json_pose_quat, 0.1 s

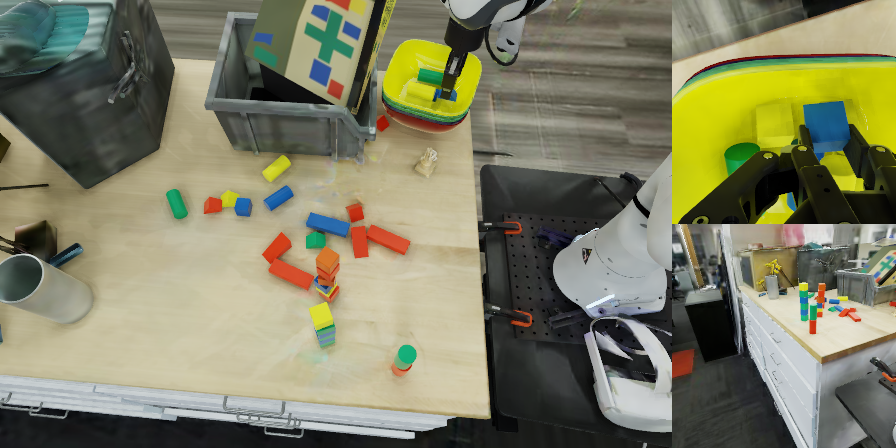R 315 -362 96, 4 15 -99, 31 94 16, 30. Camera 508 364 824, 4 -45 -89, -100 -8 0
{"arm": {"position": [0.315, -0.362, 0.096], "rotation": [0.009, 0.156, 0.985, 0.078], "gripper": 0.030}}

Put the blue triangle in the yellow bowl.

{"arm": {"position": [0.317, -0.368, 0.096], "rotation": [0.009, 0.155, 0.985, 0.077], "gripper": 0.042}}
